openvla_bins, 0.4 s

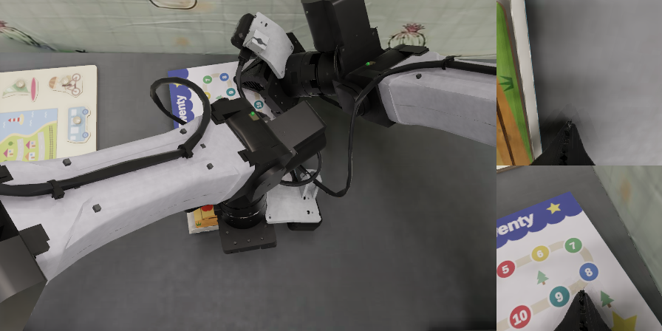R -9 -125 638, -77 -5 64, 33 -88 33, 0. L -4 98 604, 4 52 85, 16 84 -52, 0. Camera 620, 0 -29 -96

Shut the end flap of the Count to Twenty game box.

128 128 128 128 128 128 0 124 111 133 133 126 130 0
